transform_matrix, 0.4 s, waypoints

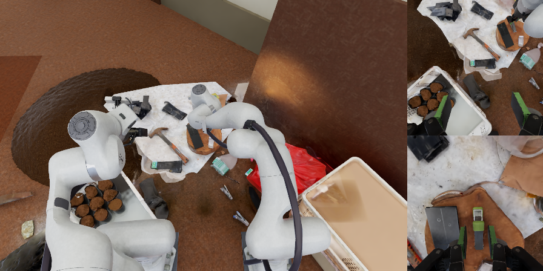R 727 39 123, 15 0 -99, 32 -94 5, 34. L 353 286 590, 48 -2 -88, -2 -100 1, 88. Camera -130 7 1369, 52 1 -86, -1 -100 -2
right matrix: 0.935 0.324 0.148 0.727 0.328 -0.945 -0.002 0.039 0.139 0.050 -0.989 0.123; gripper: 0.034
left matrix: 0.875 -0.023 0.483 0.353 -0.013 -1.000 -0.023 0.286 0.484 0.014 -0.875 0.590; gripper: 0.088

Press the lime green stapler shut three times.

right matrix: 0.935 0.329 0.133 0.720 0.332 -0.943 0.000 0.036 0.126 0.044 -0.991 0.130
